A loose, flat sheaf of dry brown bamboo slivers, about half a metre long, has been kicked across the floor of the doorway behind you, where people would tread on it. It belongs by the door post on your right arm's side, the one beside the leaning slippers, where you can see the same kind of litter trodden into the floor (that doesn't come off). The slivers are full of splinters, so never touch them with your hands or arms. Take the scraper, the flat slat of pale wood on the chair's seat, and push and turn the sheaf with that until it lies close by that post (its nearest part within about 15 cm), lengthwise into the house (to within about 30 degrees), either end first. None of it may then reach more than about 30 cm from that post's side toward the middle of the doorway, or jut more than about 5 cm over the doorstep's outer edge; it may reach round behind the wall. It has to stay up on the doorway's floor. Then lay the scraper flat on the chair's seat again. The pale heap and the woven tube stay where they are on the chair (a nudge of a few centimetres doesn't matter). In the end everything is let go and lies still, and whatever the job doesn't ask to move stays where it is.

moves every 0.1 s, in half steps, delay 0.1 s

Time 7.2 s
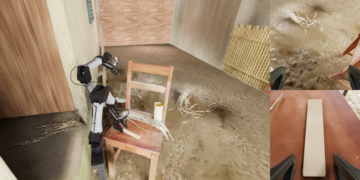C529 R480708457562565456446495416058 L465635581580556521526499403098

R499524494
R500520493500500503460
R500514493500500503460
R499514494502502504460
R500514497503502502467
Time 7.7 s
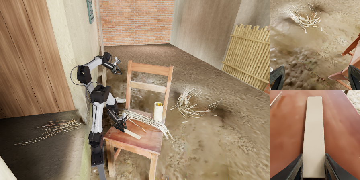C529 R480709457562565456447495416034 L465635581580556521526499403098

R500514497503502502467
R498514496502502504467
R498494496
R498472496504502505490
R483444502507492510490
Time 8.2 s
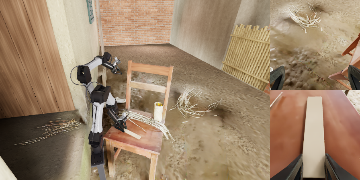C529 R480709457563564456447495415034 L465635581580556521526499403098

R468414509509480514490
R446396512508466519490
R430398510505456524490
R442434497496466519490
R466466485489482514490
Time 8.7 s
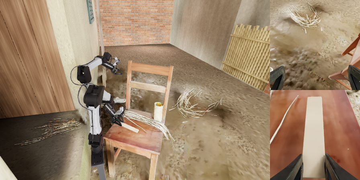C529 R473695462563573474460502408034 L465635581580556521526499403098

R486488479487492508490
R493492482489496504490
R495492486492496504490
R497492488493498502490
R497492490
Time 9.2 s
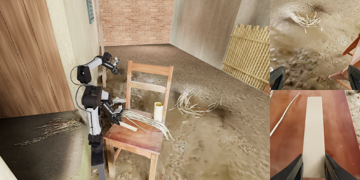C529 R471693460561575475465497406034 L465635581580556521526499403098

R498492493
R498492499
R499494502
R499496504
R499496504
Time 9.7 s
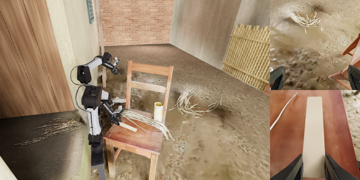C529 R471692459561575473465494406034 L465635581580556521526499403098

R499498504
R499498504
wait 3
R492492504502484504490
R481482506502468507490
R474476505502454511490
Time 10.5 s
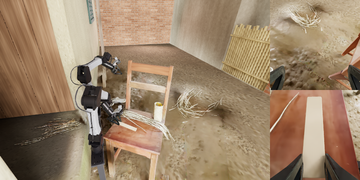C529 R470691459561575476469495405034 L465635581580556521526499403098

R470478507500448513490
R470484507496446515490
R468488509495444514490
R468488509494444515490
R469486512492442514490
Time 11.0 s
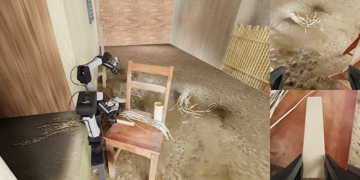C529 R464685459560580497500496400034 L465635581580556521526499403098

R468486513492442514490
R466488512492442514490
R464488511490442513490
R464488511490442513490
R463488510489440512490
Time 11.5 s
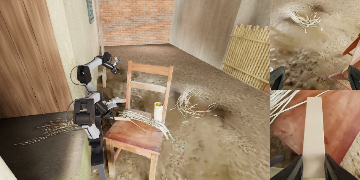C529 R458679460551585514534495406034 L465635581580556521526499403098

R460486510487440510490
R456482512487440510490
R454478515490440510490
R453474520493440510490
R450472520494440508490
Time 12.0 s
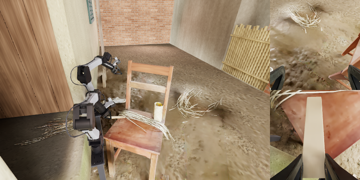C529 R450677459539589522565490424034 L465635581580556521526499403098

R447472521492440507490
R443474520492442507490
R441474519492442507490
R437476518494442505490
R434478518495442504490
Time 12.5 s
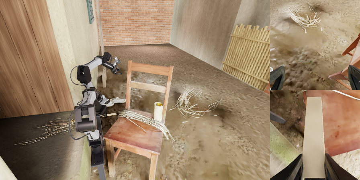C529 R441672460527592527588488453034 L465635581580556521526499403098

R428480519495442504490
R423482520494444501490
R419484522494446501490
R412488521496446499490
R406490522498448499490
